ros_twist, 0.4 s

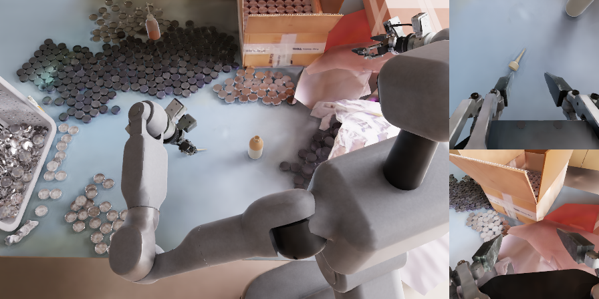R 536 -324 276, 77 23 -60, 29 -96 0, 88. L 470 297 105, 16 -38 -91, -92 -38 0, 50. Camera -226 450 1243, 48 -19 -85, -36 -93 0

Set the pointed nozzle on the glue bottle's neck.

right_twist: {linear: {x: 0.000, y: 0.000, z: 0.000}, angular: {x: 0.00, y: 0.00, z: 0.00}}
right_gripper: {position: 0.088}
left_twist: {linear: {x: 0.052, y: -0.014, z: -0.030}, angular: {x: 0.45, y: 0.13, z: -0.53}}
left_gripper: {position: 0.048}
